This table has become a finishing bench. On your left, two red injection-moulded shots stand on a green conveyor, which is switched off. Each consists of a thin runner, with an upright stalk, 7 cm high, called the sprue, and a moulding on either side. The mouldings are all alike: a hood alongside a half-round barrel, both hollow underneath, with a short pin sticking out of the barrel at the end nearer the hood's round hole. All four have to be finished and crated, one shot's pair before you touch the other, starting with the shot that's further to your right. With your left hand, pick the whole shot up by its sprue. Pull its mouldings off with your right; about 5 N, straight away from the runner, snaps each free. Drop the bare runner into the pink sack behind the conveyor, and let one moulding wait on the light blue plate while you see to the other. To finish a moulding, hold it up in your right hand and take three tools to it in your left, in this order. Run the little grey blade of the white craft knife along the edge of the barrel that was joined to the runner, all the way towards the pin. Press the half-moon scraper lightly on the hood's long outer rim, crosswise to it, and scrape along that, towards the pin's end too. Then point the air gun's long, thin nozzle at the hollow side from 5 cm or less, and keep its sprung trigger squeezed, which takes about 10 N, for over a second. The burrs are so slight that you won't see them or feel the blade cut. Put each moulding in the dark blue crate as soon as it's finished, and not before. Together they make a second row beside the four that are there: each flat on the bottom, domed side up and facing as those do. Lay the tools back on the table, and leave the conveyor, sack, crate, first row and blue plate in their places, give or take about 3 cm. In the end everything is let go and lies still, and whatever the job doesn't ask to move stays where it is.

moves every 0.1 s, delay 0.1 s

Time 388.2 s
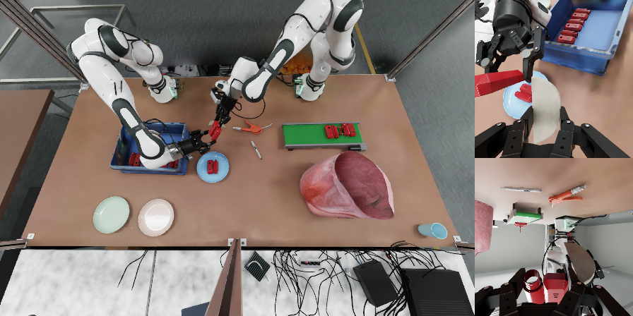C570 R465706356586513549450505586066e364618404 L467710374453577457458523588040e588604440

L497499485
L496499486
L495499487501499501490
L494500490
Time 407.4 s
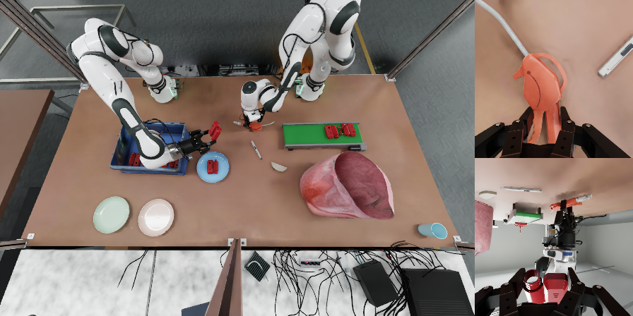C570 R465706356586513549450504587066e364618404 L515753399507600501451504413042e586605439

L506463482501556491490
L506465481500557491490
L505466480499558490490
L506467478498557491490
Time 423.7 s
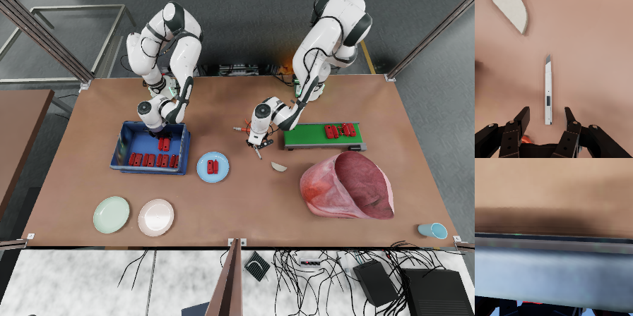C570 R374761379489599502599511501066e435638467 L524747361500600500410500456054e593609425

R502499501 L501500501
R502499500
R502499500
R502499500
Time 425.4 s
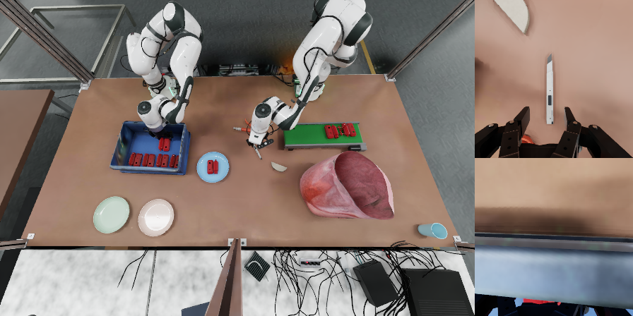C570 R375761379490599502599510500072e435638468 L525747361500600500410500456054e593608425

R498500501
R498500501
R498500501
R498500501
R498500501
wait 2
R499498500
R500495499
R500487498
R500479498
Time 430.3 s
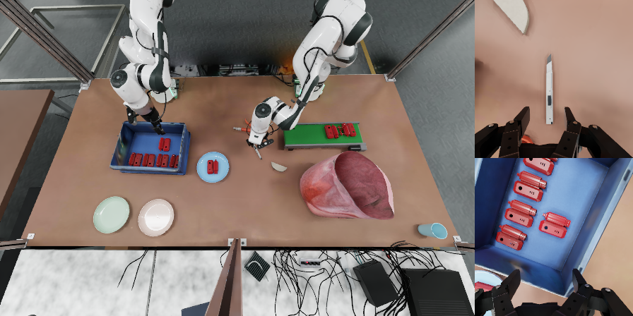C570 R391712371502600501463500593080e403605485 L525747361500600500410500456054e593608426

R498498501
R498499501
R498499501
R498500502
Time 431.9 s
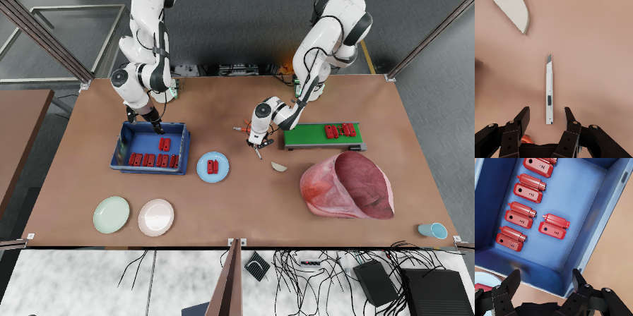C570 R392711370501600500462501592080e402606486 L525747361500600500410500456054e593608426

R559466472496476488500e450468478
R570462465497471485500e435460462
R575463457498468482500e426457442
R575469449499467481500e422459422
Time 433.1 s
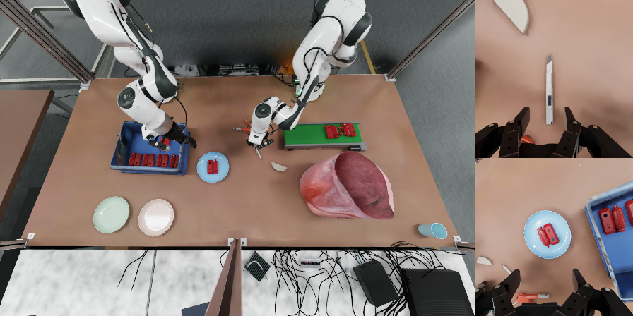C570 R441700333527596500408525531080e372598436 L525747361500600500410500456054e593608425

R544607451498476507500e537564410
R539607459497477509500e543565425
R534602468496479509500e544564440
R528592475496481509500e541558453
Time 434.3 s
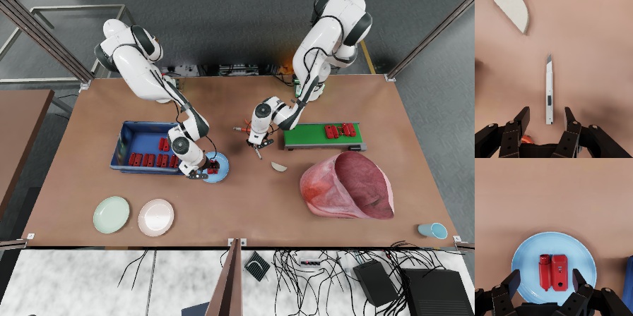C570 R457739318512599501401512497080e388622407 L525747361500600500410500456054e593608425

R502526500
R502520498
R502511498
R501502497
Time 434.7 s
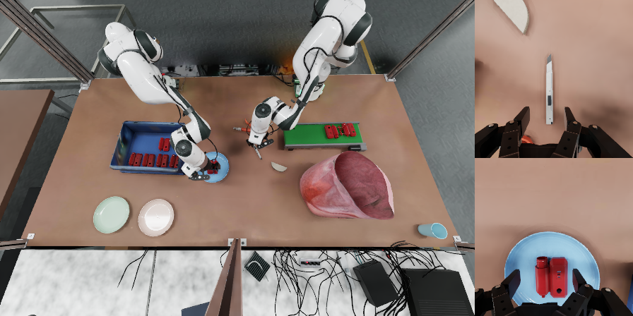C570 R457746318511599502401511495080e389624406 L525747361500600500410500456054e593608425

R500497498
R499495500
R499497502
R498498503
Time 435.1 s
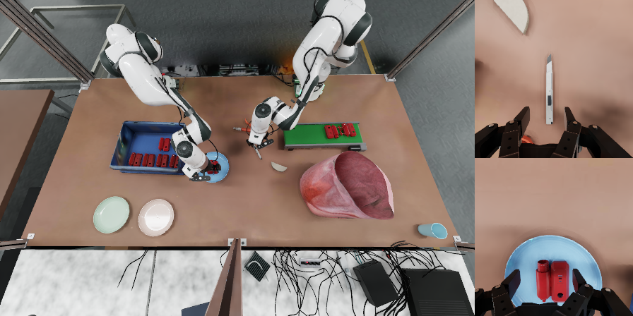C570 R458746317512599501401512495080e390625405 L525747361500600500410500456054e593608425

R498498504
R498498504
R498498504
R498498504
R498498504
R498498504
R498498503
R498499503
R498499502
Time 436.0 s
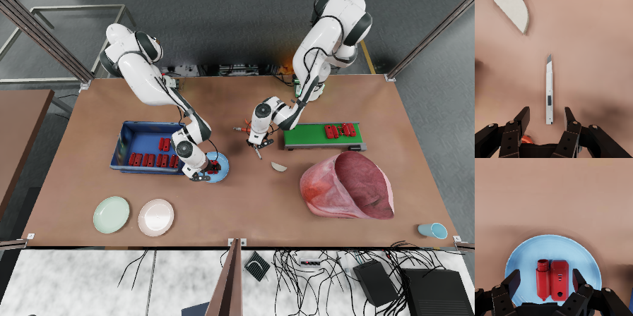C570 R458745317511599502401512494080e390625405 L525747361500600500410500456054e593608425

R499500502
hold
hold
hold
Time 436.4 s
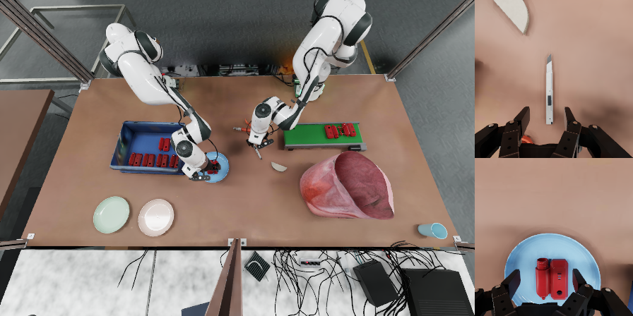C570 R457745318511599502401511494080e390625406 L525747361500600500410500456054e593609425

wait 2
R500503500 L500504500
R500506500 L500507500
R500515501500501501500 L500516500
R500523501 L500525500
R500532500 L500532500
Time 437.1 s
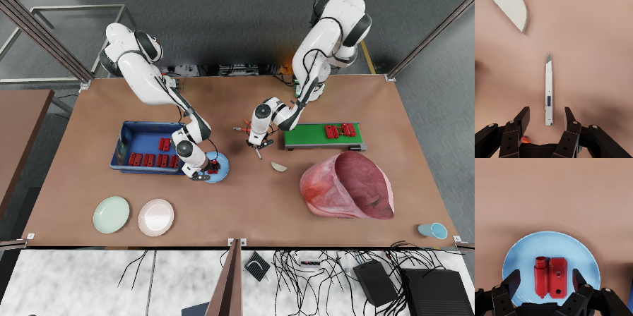C570 R456747319510599503401511494080e390625405 L524750361499600500410500456054e592610424

R502539497 L501535499
R504539495 L501531498
R505536493 L500524497
R506528492 L499515496
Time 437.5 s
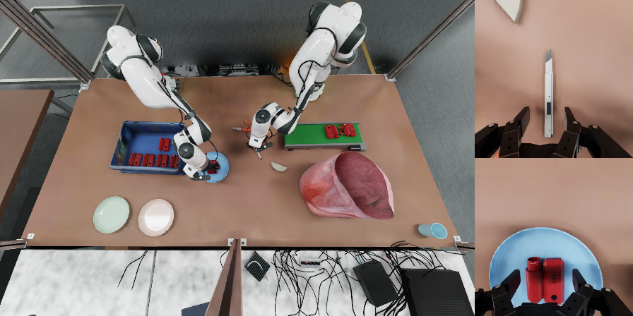C570 R455756321510599504401510495080e390628404 L525760362499600501410500456054e590614421

R506521491 L499508495
R506515490 L499503495
R506511490 L500501495
R507509490 L500500496
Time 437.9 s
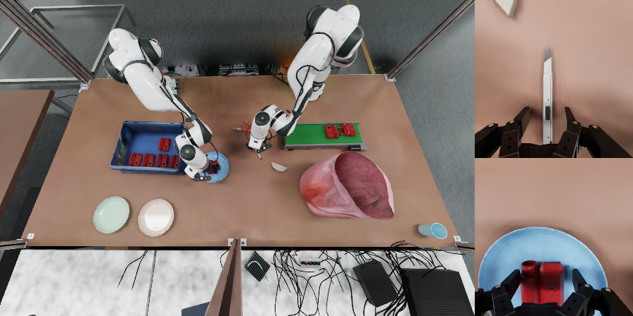C570 R455759321510599504401510495080e391630403 L525762362499600501410499456054e589616419

R507509490 L500501496
R507509490 L500501497
R506509490 L500501498
R506508491
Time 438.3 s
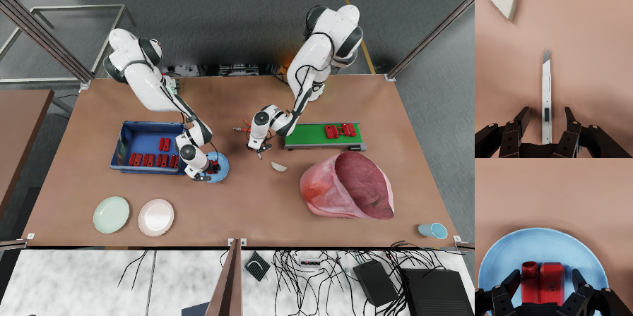C570 R456760321510599503401510494080e391630402 L524762361500600500410500456054e588616419

R505506492
R503503494
R502501496
hold
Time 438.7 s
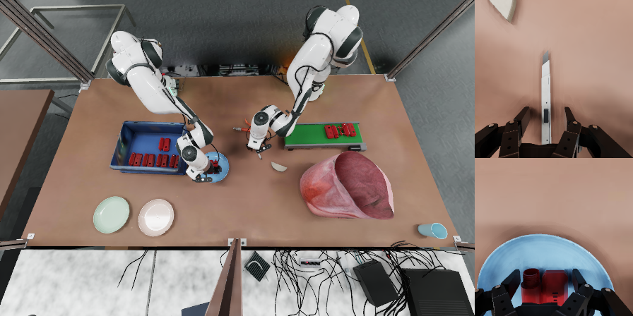C570 R457762319510599502401510495080e392632402 L525763361500600500410500456054e588616419

hold
R499498502
R499499502
R499499503
R499499503
R499499502
R498499502
R498499502
R498499502
R498499502
R498499502
R498499502
R498499502
R498499502
R498499502
R498499502
R499498502
R499498502
R499498501
R499498501
hold
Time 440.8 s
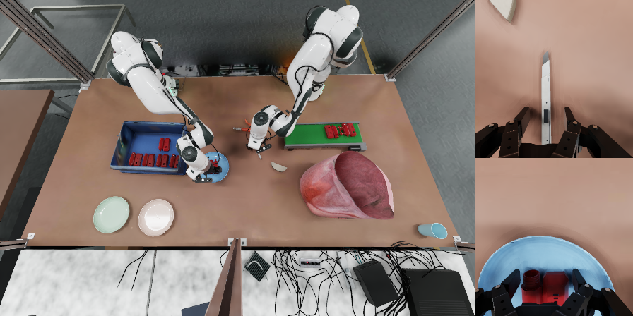C570 R457762319510599502401510495080e392633401 L525763361500600500410500456054e588616419

hold
hold
hold
hold
R500500500500501500460 L500500500500500500460
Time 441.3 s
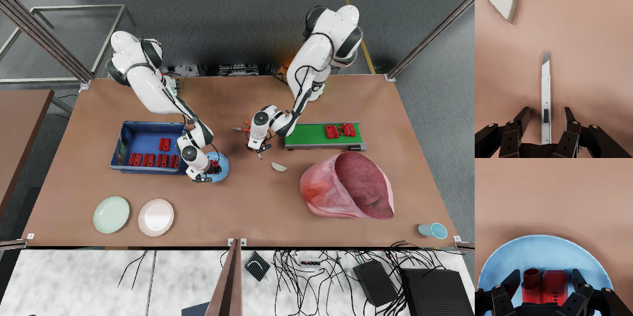C570 R457761319510599502401510495080e392632402 L525763361500600500410500456054e588616419

R500500500500501500460 L500500500500500500460
R501500500500500500460 L501500500500500500460
R501501500500500500460 L501500500500500500462
R501501500500500500460 L500500500500500500477
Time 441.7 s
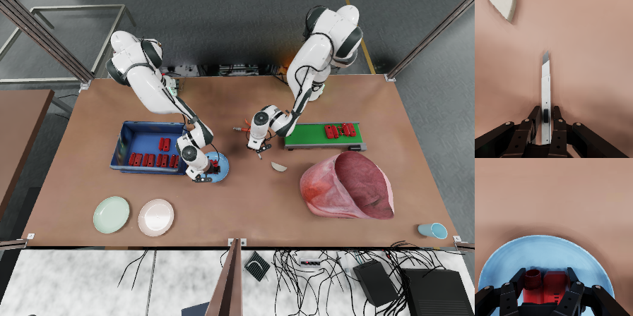C570 R457761319510599502401510496064e392632402 L525763361500600500410500456019e588616419

R501501500500500500460 L501500500500500500485
L501500500500500500486
L501500500500500500486
L500500500
L501500500
L500500500
hold
R501498499 L501497500
R501496499 L501495500
R502484501501498498490 L500484501500504500490
R503472503501496497490 L499473502500509500490
R507452511502490493490 L497455504500520500490
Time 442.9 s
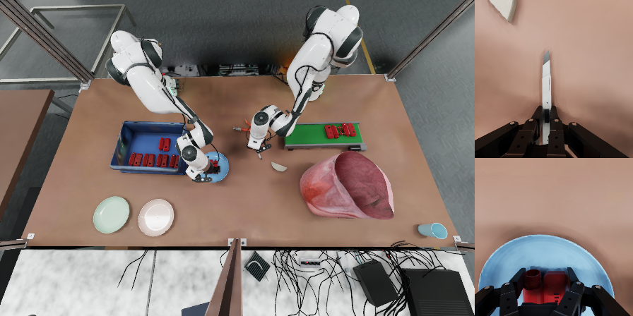C570 R457759319510599502401510495064e391630402 L524761361500600500409500458015e589615420

R510437518503485489490 L495441506500529500490
R516427532505479485490 L492431510500538500490
R520422544507476482490 L490427514500544500490
R525424554507474481490 L485428518500547500490
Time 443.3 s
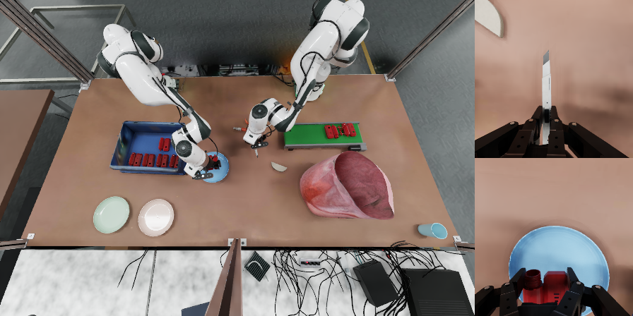C570 R462741324519598508405521479064e386622406 L521745363500600500401500490015e593609425

R529427560507473480490 L482431520500548501490
R529436559506475481490 L478435521500548501490
R528444556506477481490 L474438521500548501490
R522459543505482485490 L469443517500548501490
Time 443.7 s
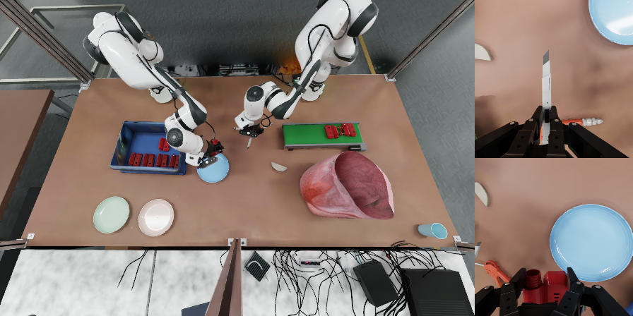C570 R470720341531593521418537457064e380613413 L514725369501600499407501538015e597603433

R517470531504487487490 L464446514501547501490
R511482517503492490490 L463457506501541501490
R507489508502496492490 L463466499501534500490
R505492503501498493490 L468481493501524500490
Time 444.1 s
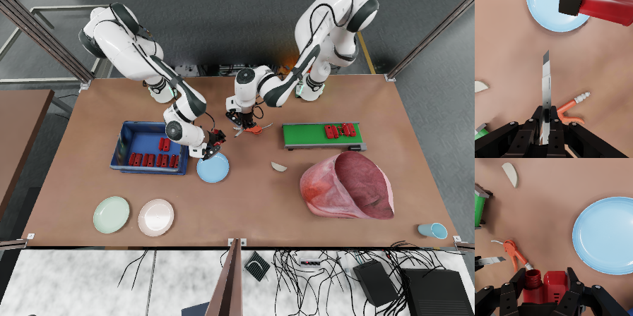C570 R473715348533591526424542450064e378610416 L506712372500600499428501570015e597601436

R505492502501499493490 L469493490502516501490
R506491502501499493490 L473502491502509501490
R506491502501499493490 L477506492503506501490
R505492501501500495490 L482506496503505501490
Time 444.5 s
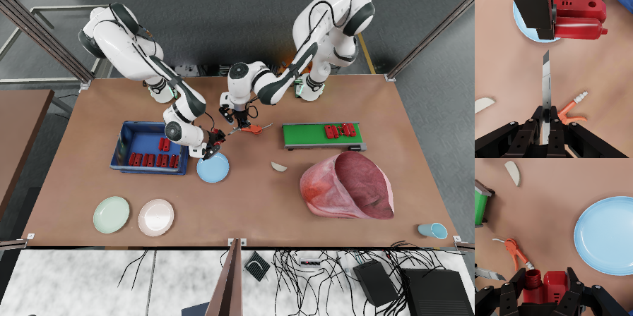C570 R474714349535589527426545449064e378610416 L499707369501600498438502579015e595603433

R503494500500500497490 L485503498502505501490
R502497500 L488501500502504501490
R502499501 L490500501501504501490
L491500502501504501490
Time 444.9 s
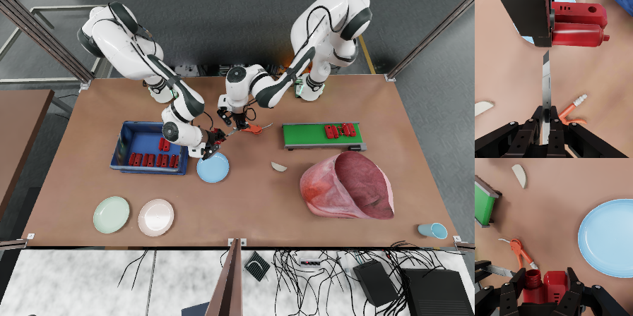C570 R474713349538588528428547449064e377609416 L498708368500600499438501579015e594605431

L491501502501504500490
L492501502501503500490
R501500498 L494502501
R501500498 L496502499
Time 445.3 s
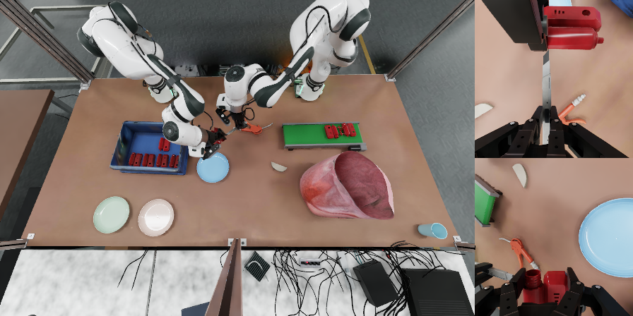C570 R474713349538588528428547449064e377609417 L496708369500600499441501580015e593605431

R501500498
R501500498
L502499499
L502498500
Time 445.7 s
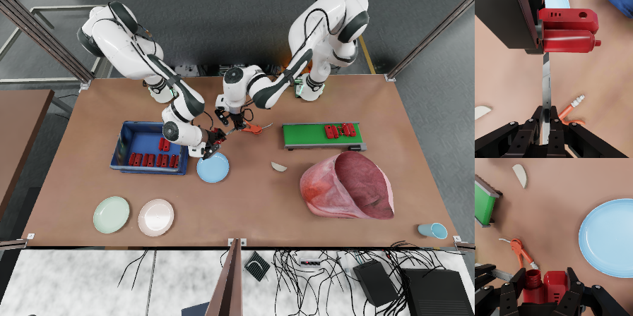C570 R475713349538588528428547449064e377609417 L495709369500600500441500581015e593606430

L502498501
L501499501
L502499501
L501498500
L501498500500501500490
L500498499
L499497498500501501490
L499498497
L499498498501501501490
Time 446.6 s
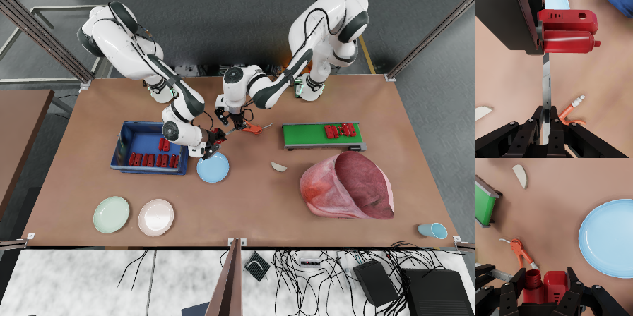C570 R475713349538588528428547449064e377609417 L495708368500600500442500581015e593606430

L498499500
L497499503
L495500506
L493500509
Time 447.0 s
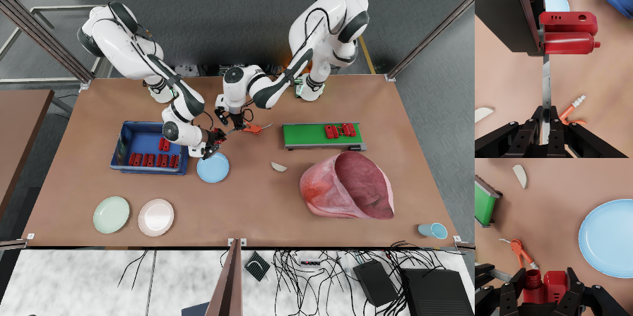C570 R475713349538588528428547449064e377609417 L495708368500600500443500582015e592606430

L492500511
L491500512
L491500513
L491500513
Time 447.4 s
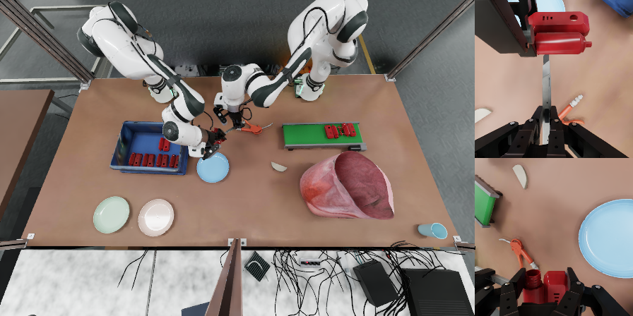C570 R475713349538588528428547449064e377609417 L493708371500600500444500583015e592606431

L491500513
L491500513
L491500513501497501490
L491500513501497501490
